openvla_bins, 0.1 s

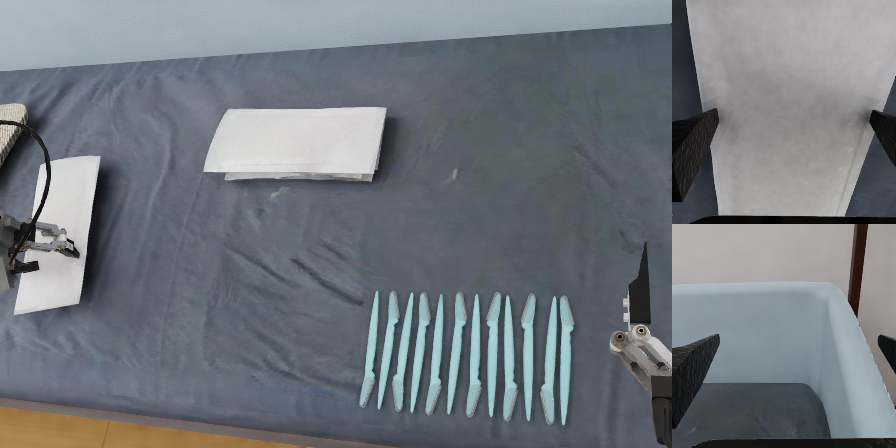R 254 13 476, 13 -91 39, 95 0 -31, 97. L -421 57 1091, 28 35 89, -95 21 22, 91. Camera 858, -30 -44 -84

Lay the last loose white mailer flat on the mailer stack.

128 128 128 128 128 128 255 133 120 118 128 128 128 204
